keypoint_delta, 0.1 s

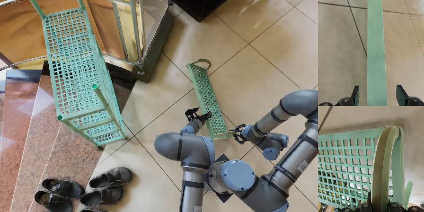R 467 1439 347, -78 55 30, -17 28 -95, 17. L 310 1422 460, 52 64 56, 69 -70 17, 56. Camera 1580, 0 94 34, 100 0 0

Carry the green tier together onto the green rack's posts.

R500500500497505484503495516 L502503502504497501497503499
